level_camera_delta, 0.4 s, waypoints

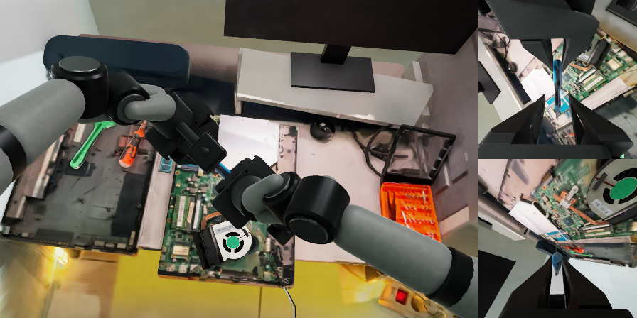R 35 651 283, -26 76 60, -68 29 -67, 16. L -12 630 323, 47 88 -8, -69 31 -65, 41. Camera 783, 7 89 44, 100 -7 0

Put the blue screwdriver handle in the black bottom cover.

R500500500501501500484 L504510500500499501459
